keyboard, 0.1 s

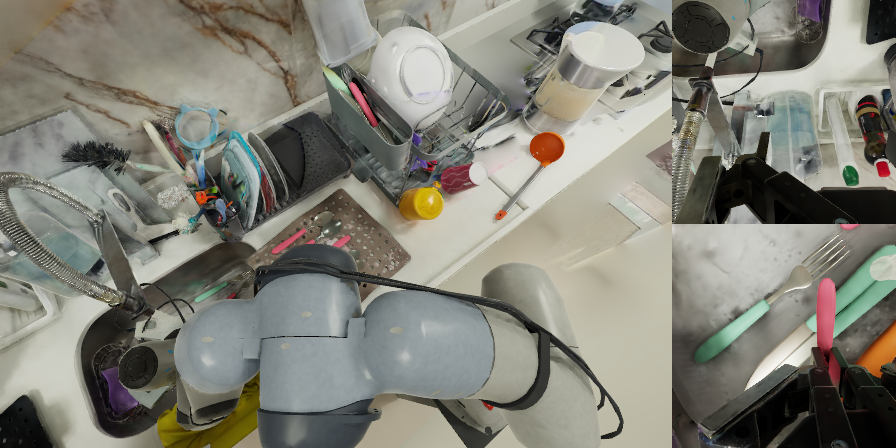R -388 936 56, -14 98 10, 97 12 21, 9. L -450 420 -57, -29 88 38, -83 -3 -56, 87. Camera 1014, 0 90 44, 100 0 0

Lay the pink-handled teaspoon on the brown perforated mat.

R> d13 r12 w9 k1 e3 j1 x9
